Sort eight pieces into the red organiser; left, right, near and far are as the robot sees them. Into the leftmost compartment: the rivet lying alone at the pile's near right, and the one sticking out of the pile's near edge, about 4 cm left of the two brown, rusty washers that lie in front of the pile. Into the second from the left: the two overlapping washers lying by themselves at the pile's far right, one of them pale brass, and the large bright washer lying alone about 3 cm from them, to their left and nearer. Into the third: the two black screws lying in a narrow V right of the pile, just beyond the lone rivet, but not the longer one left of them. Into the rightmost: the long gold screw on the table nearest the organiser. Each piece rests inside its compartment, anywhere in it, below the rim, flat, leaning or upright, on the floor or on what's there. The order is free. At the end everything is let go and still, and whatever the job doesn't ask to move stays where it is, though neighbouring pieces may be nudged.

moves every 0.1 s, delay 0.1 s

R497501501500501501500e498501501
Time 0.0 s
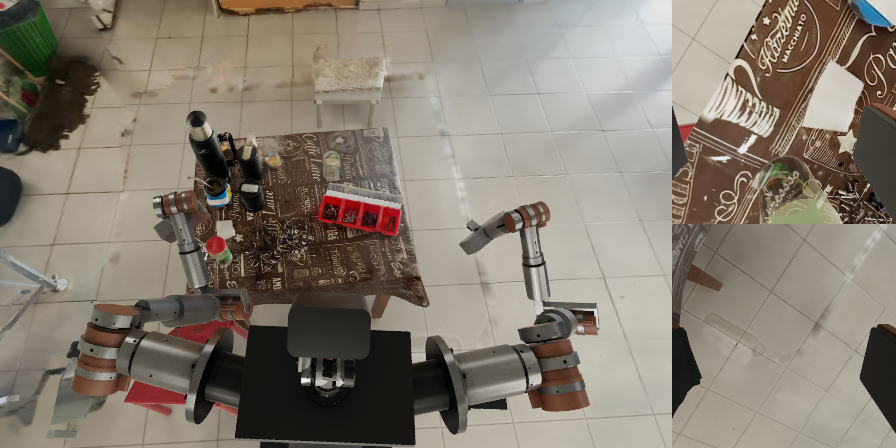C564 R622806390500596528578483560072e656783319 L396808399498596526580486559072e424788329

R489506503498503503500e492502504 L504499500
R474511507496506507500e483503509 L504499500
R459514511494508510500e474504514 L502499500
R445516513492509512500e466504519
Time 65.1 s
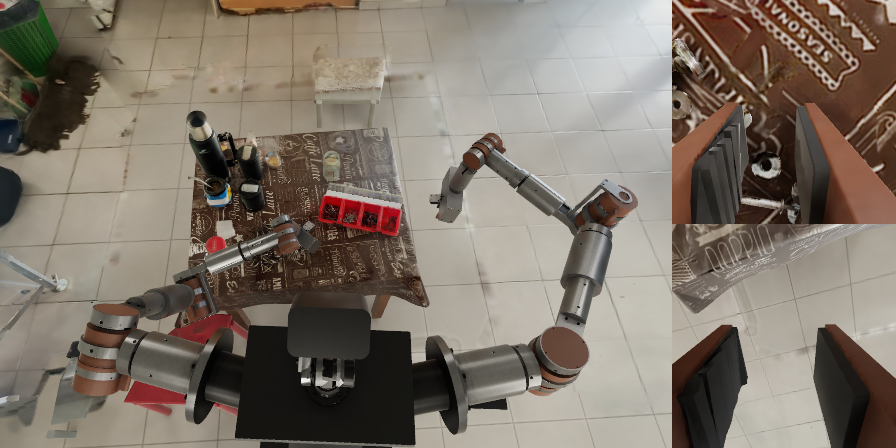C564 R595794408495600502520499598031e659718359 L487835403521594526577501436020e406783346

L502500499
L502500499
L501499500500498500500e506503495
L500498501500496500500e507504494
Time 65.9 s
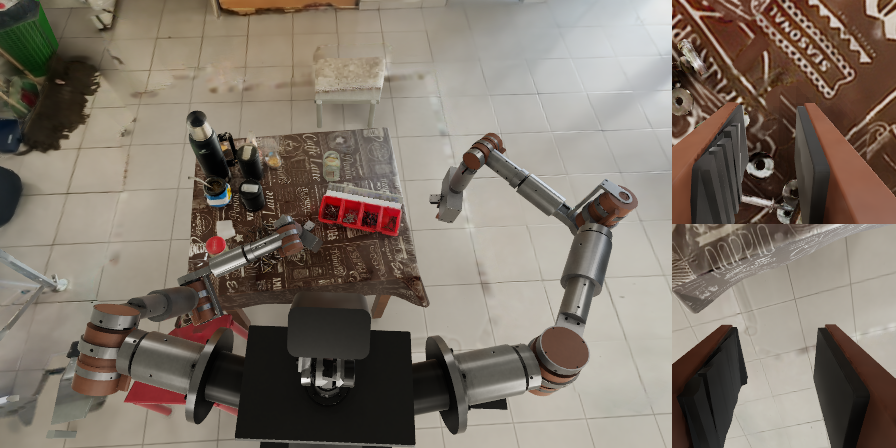C564 R595794408495600502520499598031e659718359 L487834403518594528582501443020e409784344

L500498500500495500500
L499498500500495500500
L499498501500495500500
L500498501500495500500
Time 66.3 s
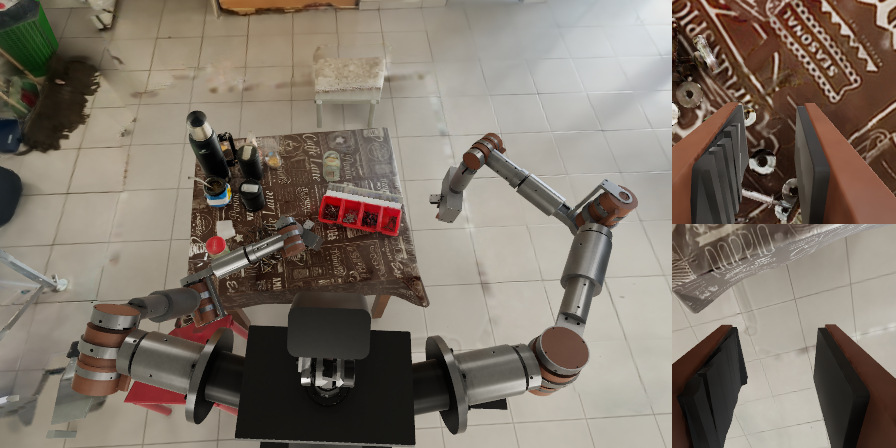C564 R595794408495600502520499598031e659718359 L487833403516594529586501449020e411784343

L499498501500495500500
L499498501500495500500e499498504
L499498501500495499500e498497504
L499498501500495500500
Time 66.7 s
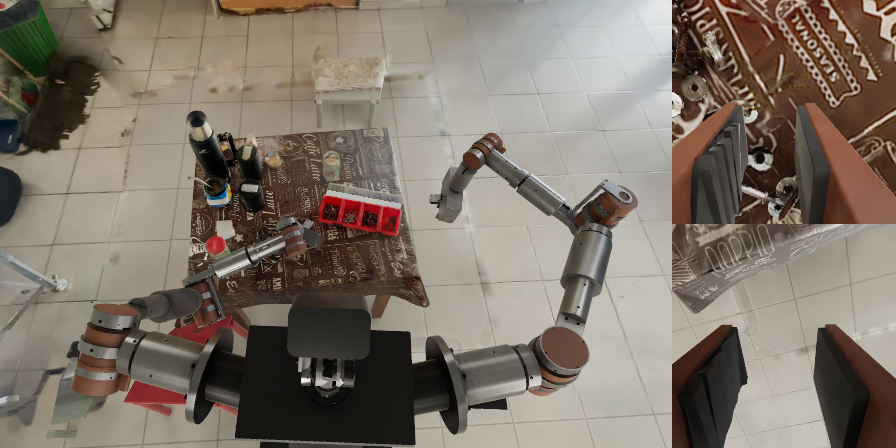C564 R595794408495600502520499598031e659718359 L487833403514594529590500456020e412784343

L499498501500495500500
L500498501500495500500
L499498501500495500500
L500498501500495500500
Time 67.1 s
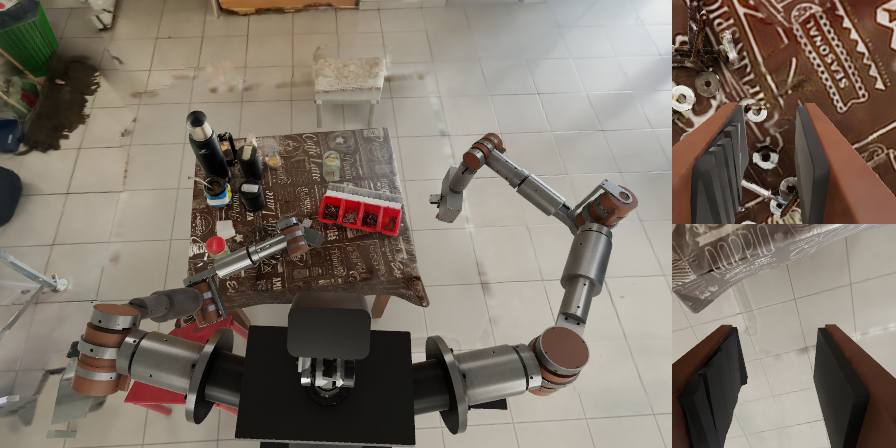C564 R595794408495600502520499598031e659718359 L486832404512594531593501463020e413784343

L500500501
L500502500e496497505
L500502500e494497505
L499502500
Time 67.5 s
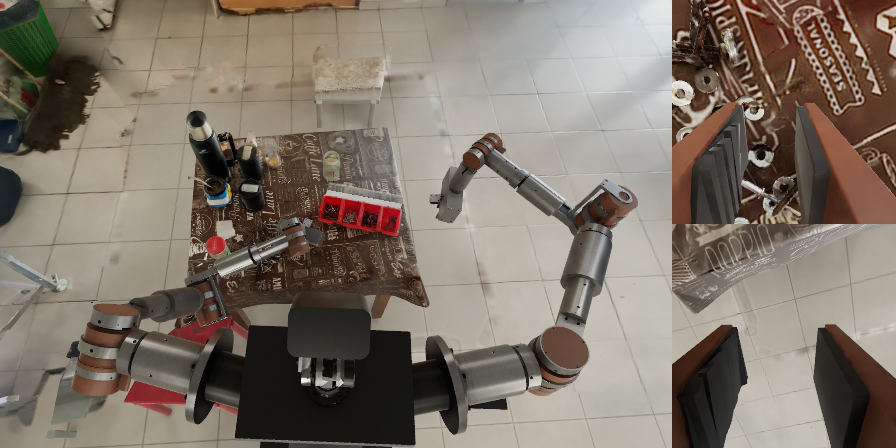C564 R595794408495600502520499598031e659718359 L486832403511595531594500467020e414784344

L500502500
L500503500
L500503500
hold
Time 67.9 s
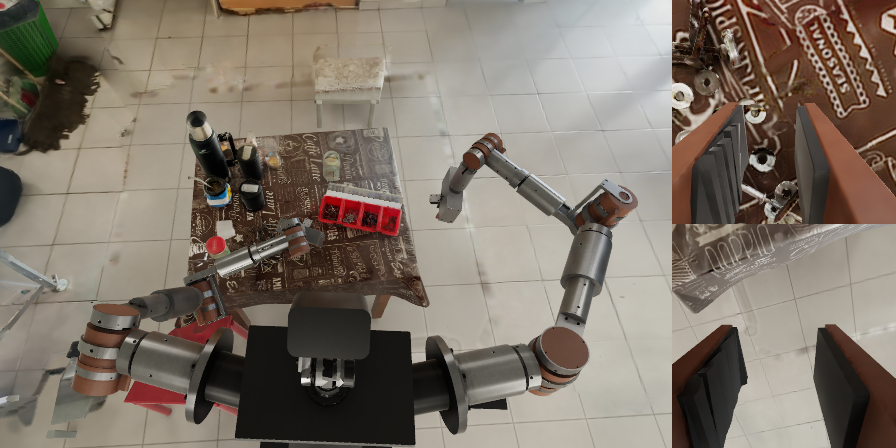C564 R595794408495600502520499598031e659718359 L486833404511595531594500466020e413783344

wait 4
L499501500
L498501500
L498502500
L498502500
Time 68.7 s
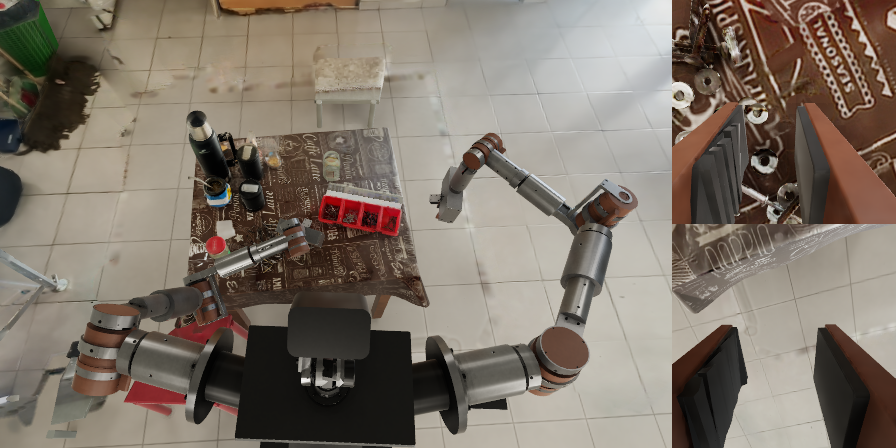C564 R595794408495600502520499598031e659718359 L486833404510595531594500467020e413784344

L498502500
L498502501
L498502501
L499502500
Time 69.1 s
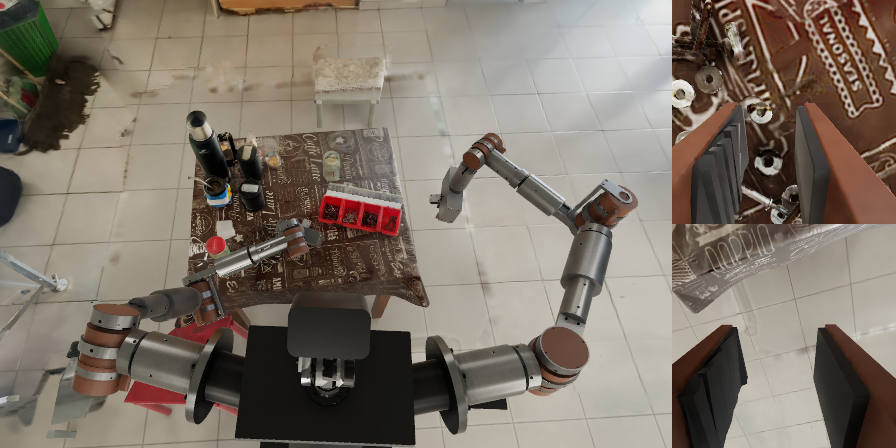C564 R595794408495600502520499598031e659718359 L485834404511595531594500467020e412784344

L500503500
L500503500
L500502499
L500502500
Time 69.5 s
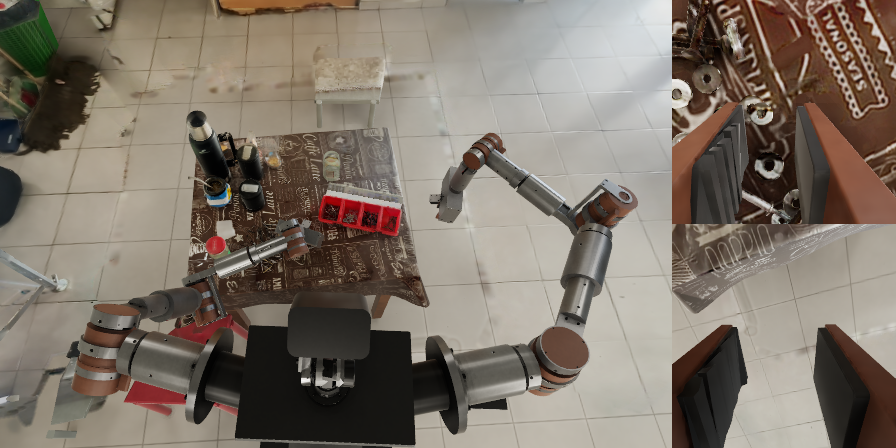C564 R595794408495600502520499598031e659718359 L485835404511595531594500467020e412784344

L500503500
hold
hold
hold
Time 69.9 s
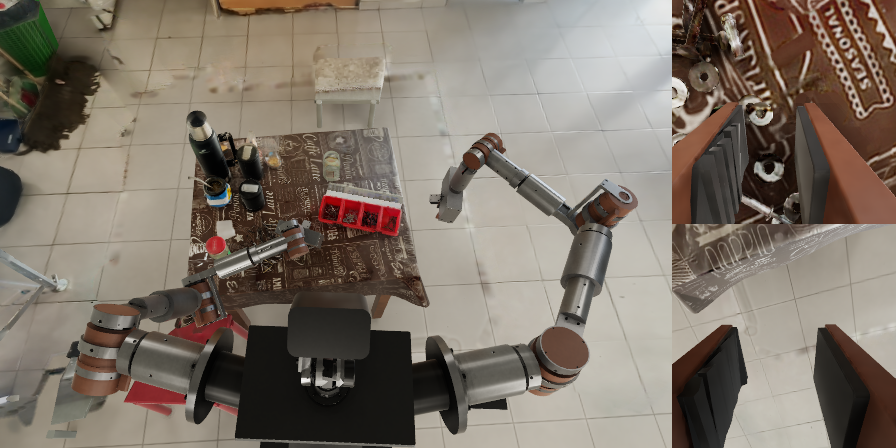C564 R595794408495600502520499598031e659718359 L485836404511594531594500467020e412784344

hold
L500501500
L500502500
hold
hold
L500500500
L500499500
L499499499
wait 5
L500501500
L500501500500500500481
L500500500500500500481
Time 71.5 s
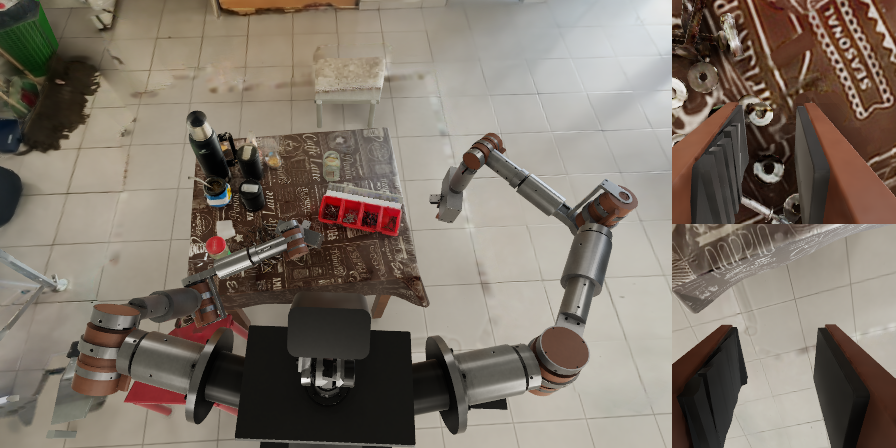C564 R595794408495600502520499598031e659718359 L485836404511594531594500466016e412784343

L500500500500500500488
L500500500500500500488
L500500500500500500488
L500497500
L500494500
L500489500
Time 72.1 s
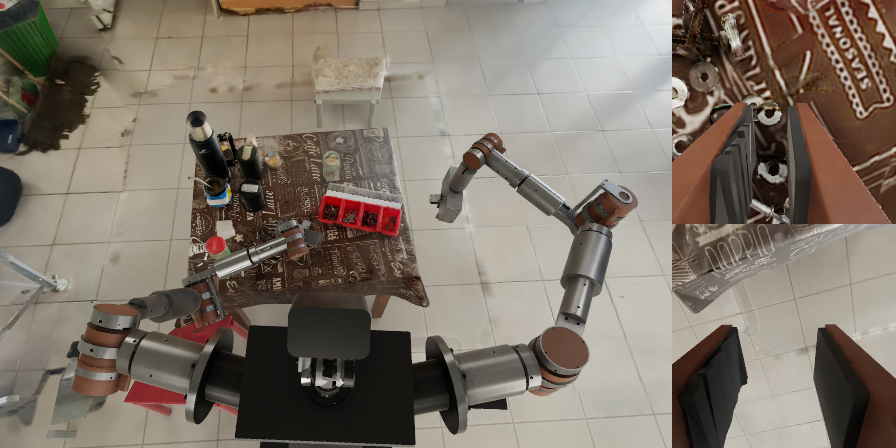C564 R595794408495600502520499598031e659718359 L485836404511594531594500466013e412784344

L501485500
L505479503
L509474506
L512472507
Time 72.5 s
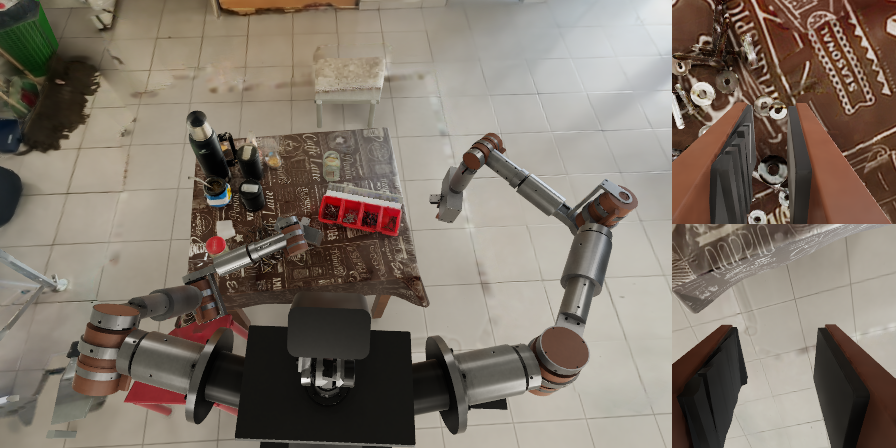C564 R595794408495600502520499598031e659718359 L485829404510595531594501467013e413782346

L512472507
L507484504
L503495502e499496505
Le497498504
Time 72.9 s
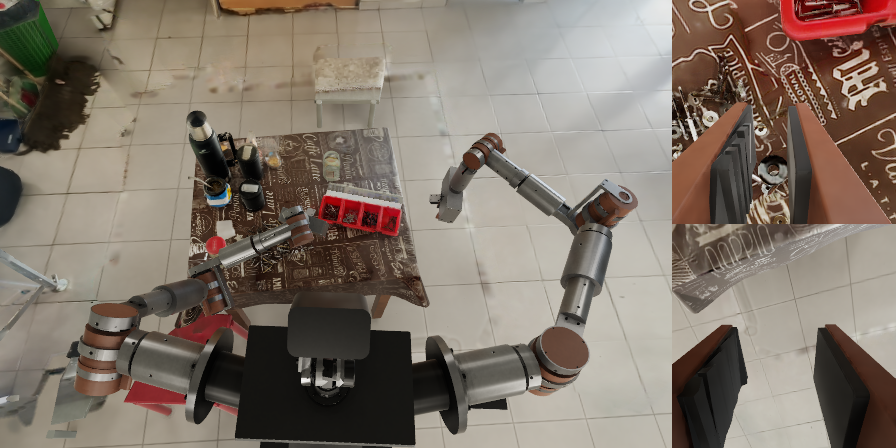C564 R595794408495600502520499598031e659718359 L490820406511594531594500467013e418778349

hold
hold
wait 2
L503501503501499499490e501500500
L514501511505497496490e504500499
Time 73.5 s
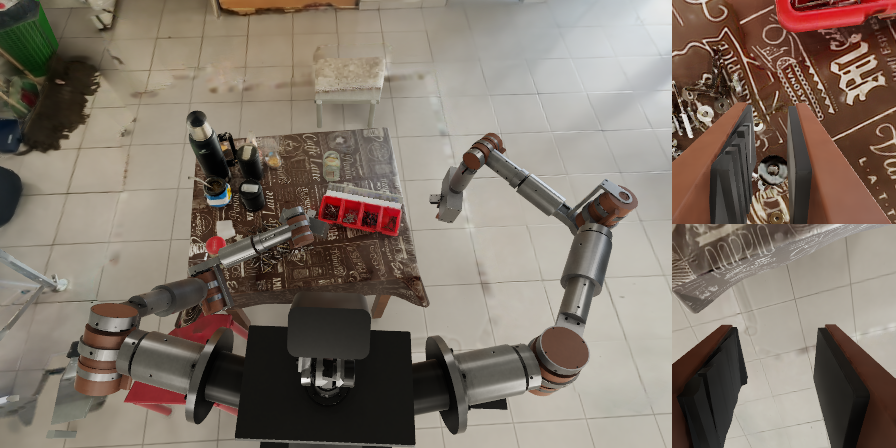C564 R595794408495600502520499598031e659718359 L490820406511594531594500467013e418778350

L527501521509495493490e509499499
L537500528511495490490e513497499
L544498530512496488490e516497498
L547496528513497487490e517497498
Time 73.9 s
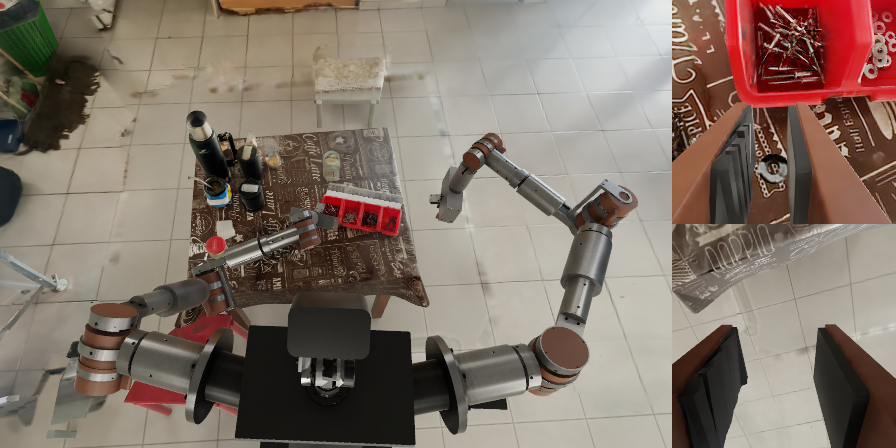C564 R595794408495600502520499598031e659718359 L502821416520587544596492473013e421777349

L547494524513498488490e516496498
L542493517511500489490e515496498
L534493511508501491490e512497498
L520497506504501495490e508498499
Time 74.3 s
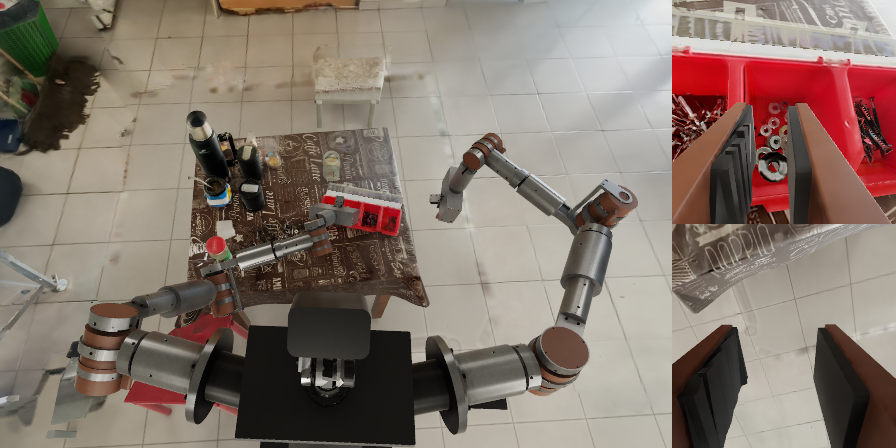C564 R595794408495600502520499598031e659718359 L521818425534574559594479473013e427776348

L508499501e503499500
hold
hold
hold
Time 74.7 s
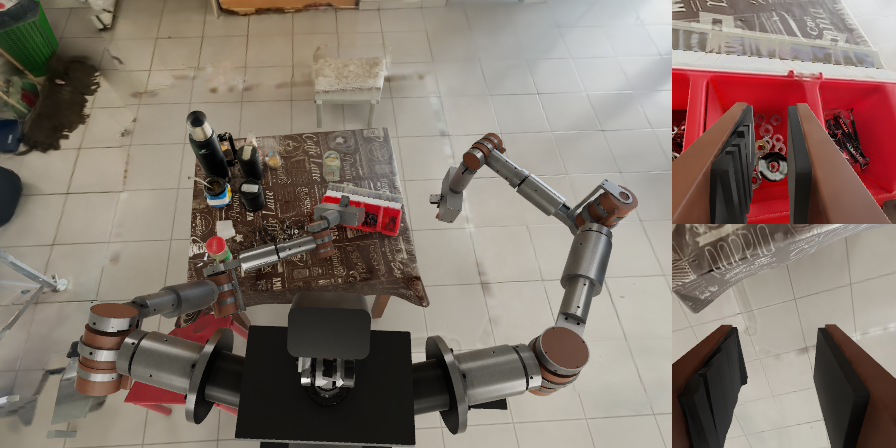C564 R595794408495600502520499598031e659718359 L525817425537571560593476471013e429776348

hold
L500506500
L500512500
L500512500
L500512500
L500513500
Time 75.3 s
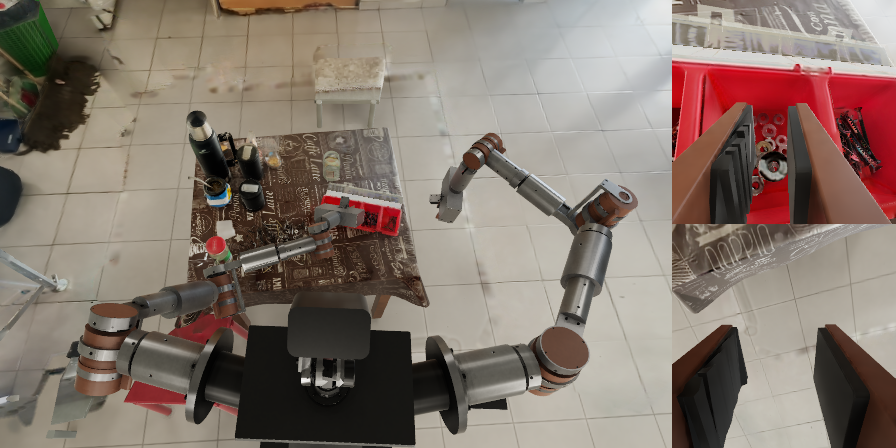C564 R595794408495600502520499598031e659718359 L525821426537571560593476471013e429776347

L499512500
L500511500
L500513500
L500509499
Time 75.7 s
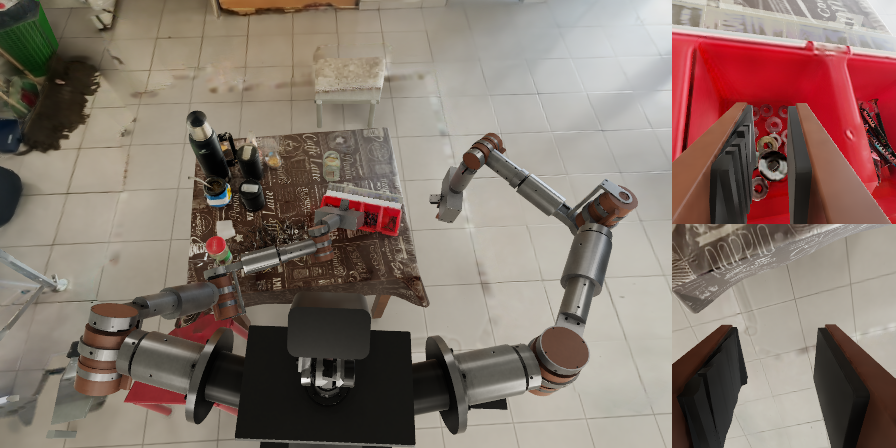C564 R595794408495600502520499598031e659718359 L525826426537571560593476471013e429777346

L499506499
L500506500
L500504500500500500514
L500502500500500500507
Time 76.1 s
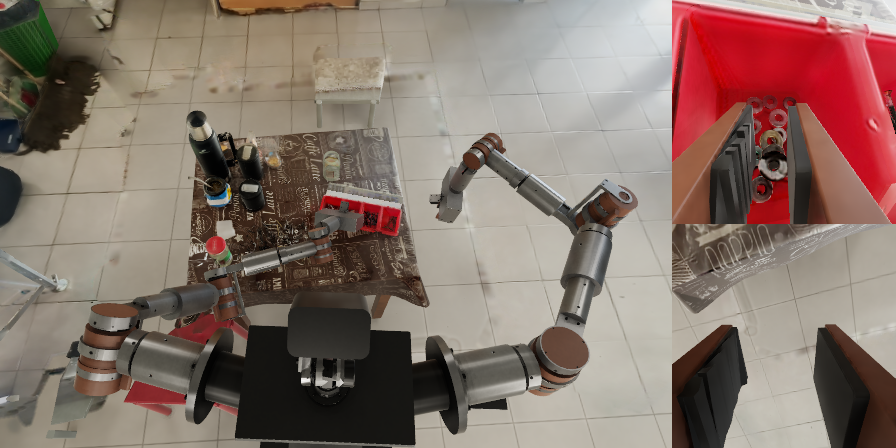C564 R595794408495600502520499598031e659718359 L525829426537571560593476471016e429778346

hold
hold
hold
hold
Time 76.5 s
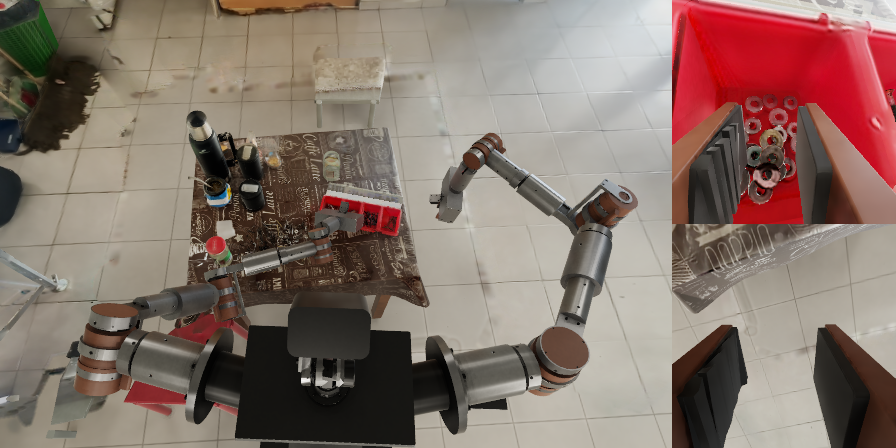C564 R595794408495600502520499598031e659718359 L525829426537571560593476471021e429778346

hold
L498494496
L496488493
L493478487
L490471483
L489475486500500500493
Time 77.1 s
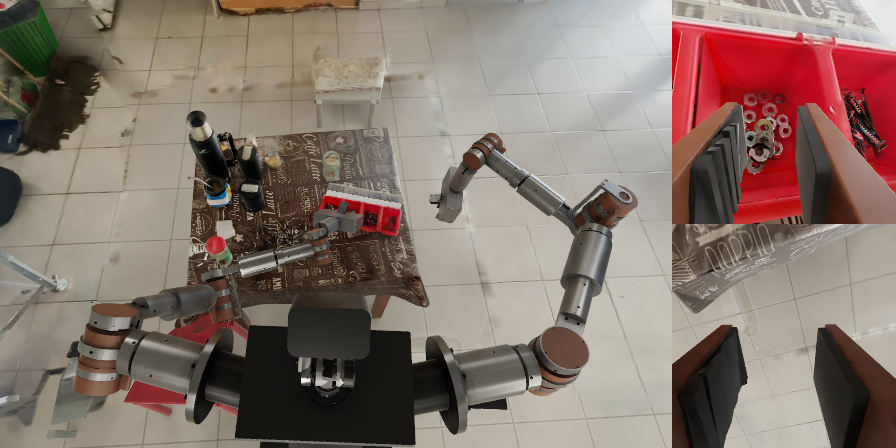C564 R595794408495600502520499598031e659718359 L524821422537571560593476471020e426779345

L489481490500500500493
L494490495
L499497499e501503495
Le502503495
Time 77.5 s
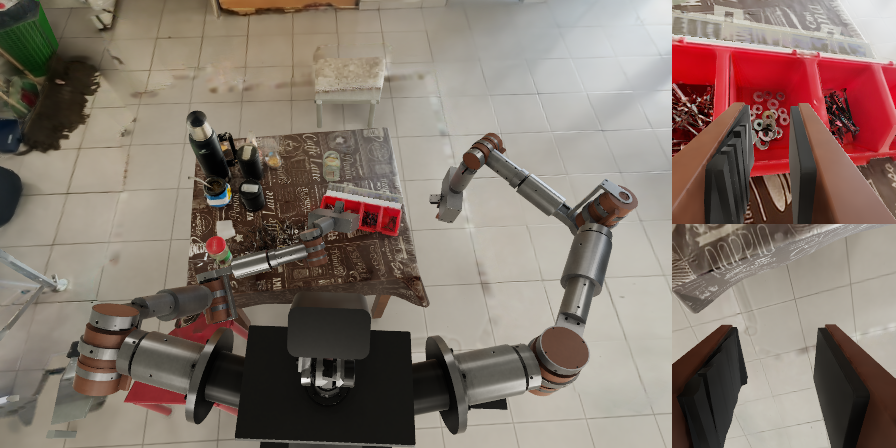C564 R595794408495600502520499598031e659718359 L520815418537571560593476471015e423781345

hold
hold
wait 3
L494503498499500501500e497501499
L479510491495500505500e491504498
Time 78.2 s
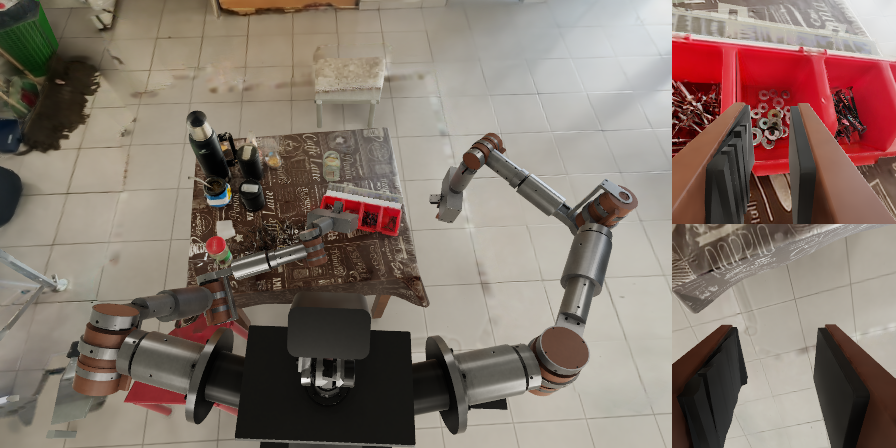C564 R595794408495600502520499598031e659718359 L519815418537571560593476471015e422782344

L461519480490501510500e484506497
L446524468486503513500e476509496
L438523458483506515500e472509495
L436519451481509516500e471509494
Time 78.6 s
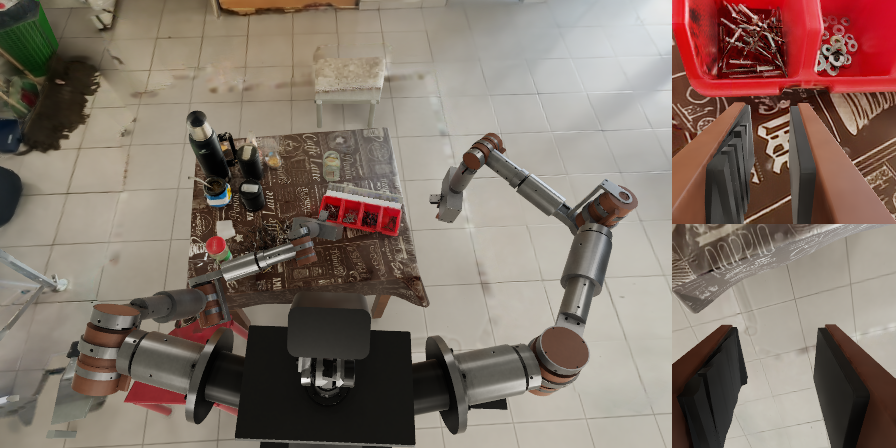C564 R595794408495600502520499598031e659718359 L501823408526585546595488470015e416784343

L438513448481511515500e472508494
L445507451484511512500e474507494
L456503461488510509500e478505494
L473501476493507505500e487503496
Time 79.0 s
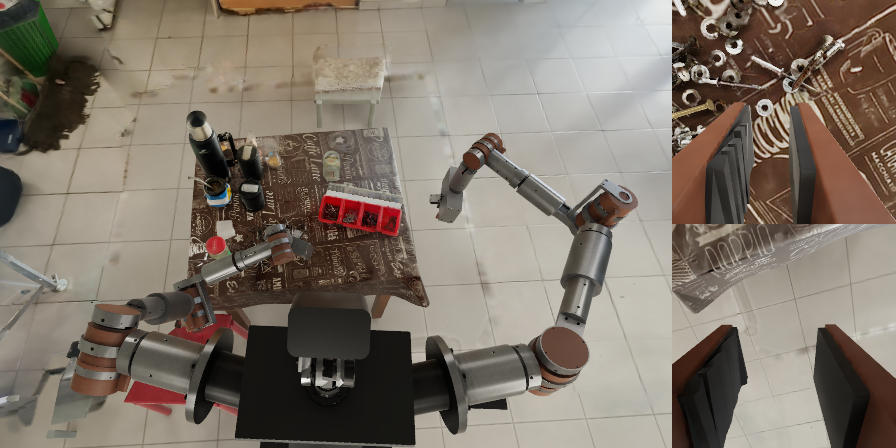C564 R595794408495600502520499598031e659718359 L476828388511597521590499457015e405787341

L490500491497503502500e495501499
L498500499
hold
hold
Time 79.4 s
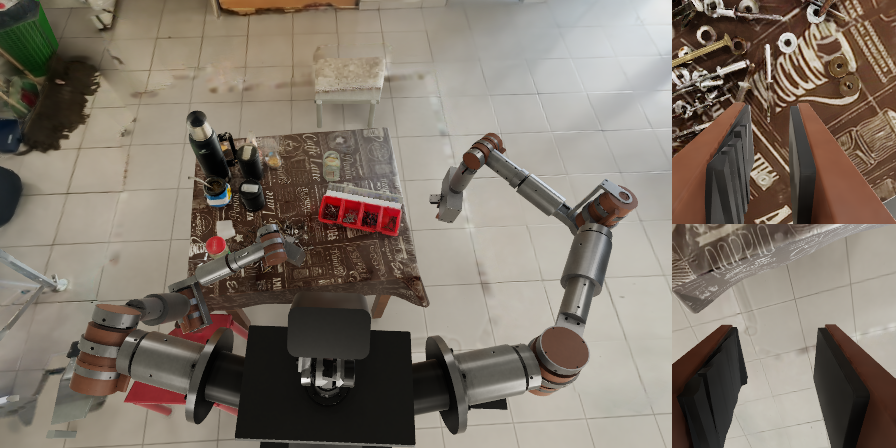C564 R595794408495600502520499598031e659718359 L471828383508598516588500453015e402788340

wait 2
L500506500e498502498
L500517500e496504494
L500519499e496504494
L499510499e498502496
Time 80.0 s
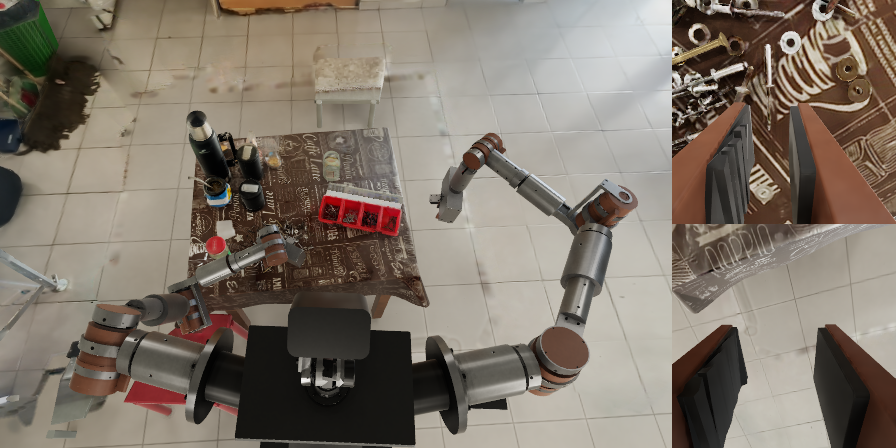C564 R595794408495600502520499598031e659718359 L471832384508598516588500453015e401788339

hold
hold
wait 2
L500502500
L500505500
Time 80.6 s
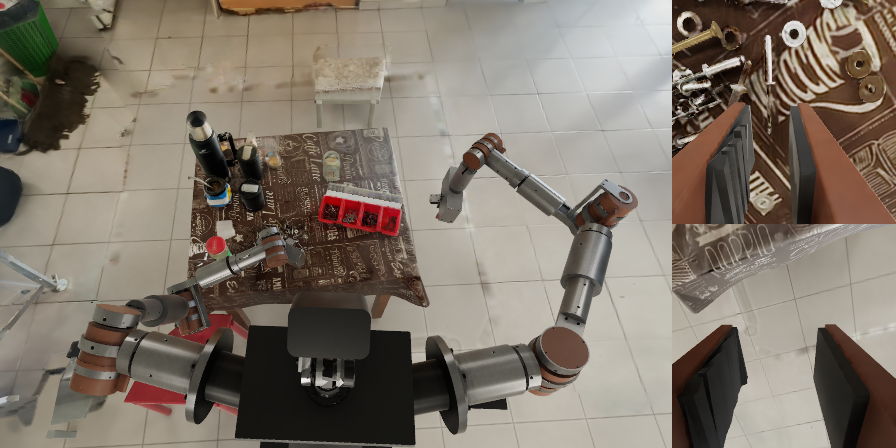C564 R595794408495600502520499598031e659718359 L471834384508598516588501453015e401789338

L500505500
L501502502
L502500504
L502499504
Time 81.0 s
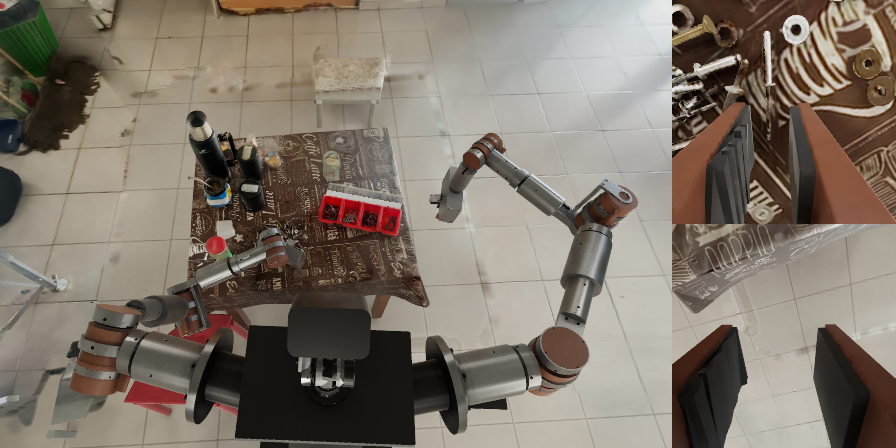C564 R595794408495600502520499598031e659718359 L470836384507599515588501453015e401789338

L502499503
L502500503
L501500503
L501499503
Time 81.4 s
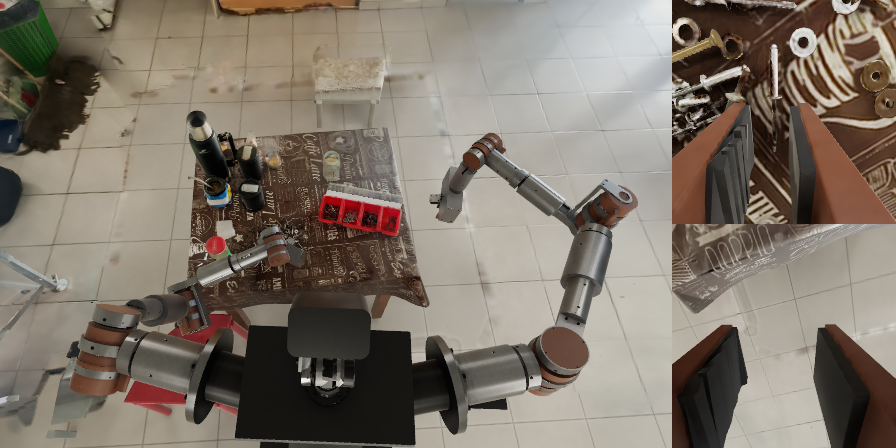C564 R595794408495600502520499598031e659718359 L471836385507599516588501453015e401788339

L501499503
L502499502
L501500502
L501500502
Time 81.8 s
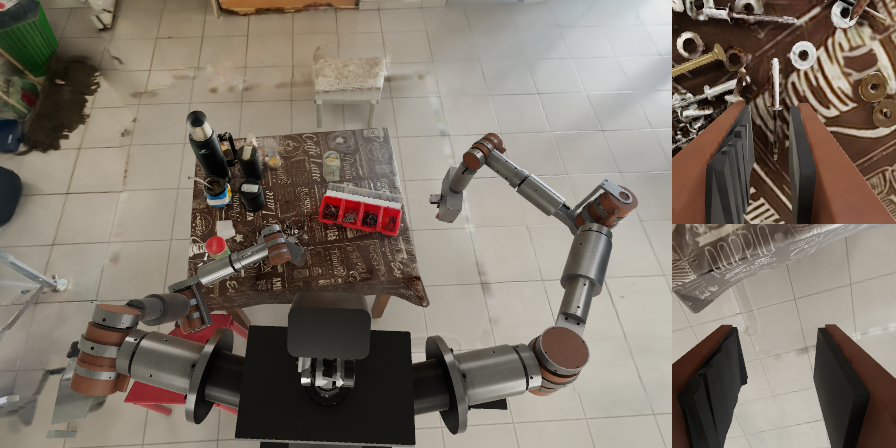C564 R595794408495600502520499598031e659718359 L471835386507599516588501453015e402788340

L501500502
hold
L500502500
L500503500
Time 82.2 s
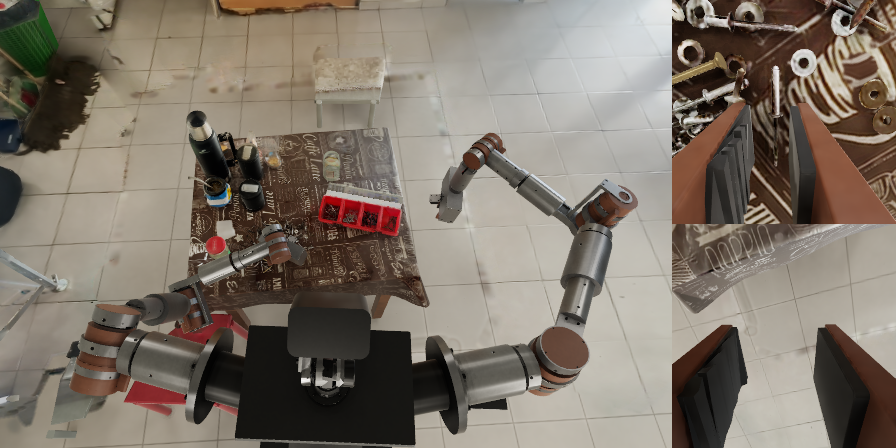C564 R595794408495600502520499598031e659718359 L471836387507599516588501453015e402788340

L500502500
L500502500
L500502500
hold
